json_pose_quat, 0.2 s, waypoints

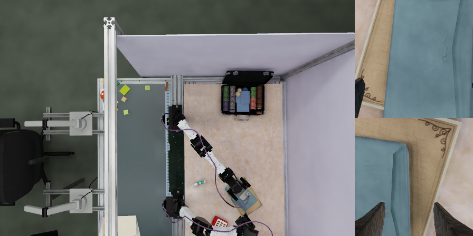R 446 -368 93, 42 2 -91, -72 -61 -34, 40. L 426 -187 106, 62 -60 -51, -69 -72 0, 89. Camera 12 265 2051, -1 2 -100, 100 -1 -1
{"right": {"position": [0.446, -0.368, 0.093], "rotation": [0.102, -0.877, 0.429, -0.188], "gripper": 0.040}, "left": {"position": [0.426, -0.187, 0.106], "rotation": [0.184, 0.805, -0.326, 0.460], "gripper": 0.089}}

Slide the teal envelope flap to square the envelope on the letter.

{"right": {"position": [0.448, -0.349, 0.080], "rotation": [0.109, -0.866, 0.431, -0.228]}, "left": {"position": [0.426, -0.188, 0.109], "rotation": [0.188, 0.804, -0.324, 0.462], "gripper": 0.090}}
